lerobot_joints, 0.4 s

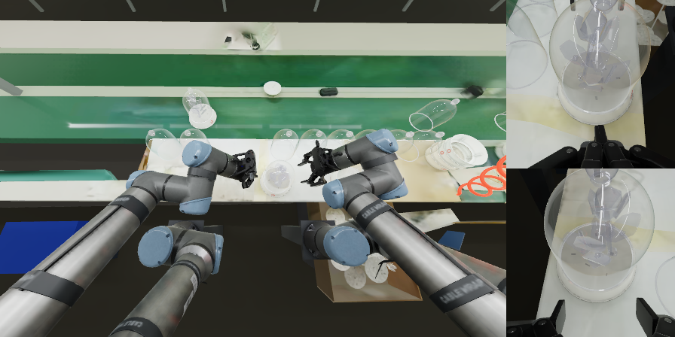R joints -73 -68 -148 -47 121 -76, 273 -213 112, -5 53 -85, 100 9 0, 76. L joints -99 -70 -146 -46 59 73, 259 -10 121, 4 -53 -85, -100 -9 0, 0. Camera 71 -1 755, 33 0 -94, 0 -100 1
{"right_j1.pos": -72.9, "right_j2.pos": -68.4, "right_j3.pos": -147.8, "right_j4.pos": -46.5, "right_j5.pos": 121.5, "right_j6.pos": -76.1, "right_grip.pos": 86, "left_j1.pos": -99.0, "left_j2.pos": -70.0, "left_j3.pos": -145.9, "left_j4.pos": -45.6, "left_j5.pos": 59.0, "left_j6.pos": 73.5, "left_grip.pos": 1}

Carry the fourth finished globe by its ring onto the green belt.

{"right_j1.pos": -71.9, "right_j2.pos": -74.9, "right_j3.pos": -151.5, "right_j4.pos": -35.8, "right_j5.pos": 121.2, "right_j6.pos": -74.9, "right_grip.pos": 86, "left_j1.pos": -100.1, "left_j2.pos": -77.0, "left_j3.pos": -149.0, "left_j4.pos": -34.9, "left_j5.pos": 59.1, "left_j6.pos": 72.2, "left_grip.pos": 0}
